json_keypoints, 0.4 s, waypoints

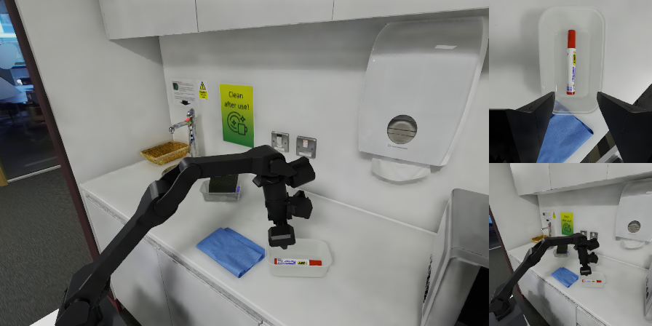R 451 -220 108, 14 -11 -98, -77 -63 -4, 54. Camera -30 -540 589, 66 63 -41, 68 -73 -3
{"arm": {"points": [434.0, -206.8, 225.8, 479.8, -196.8, 109.4, 422.9, -243.2, 106.2]}}

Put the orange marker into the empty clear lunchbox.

{"arm": {"points": [430.9, -205.1, 232.4, 473.9, -195.9, 115.5, 420.0, -239.7, 112.9]}}
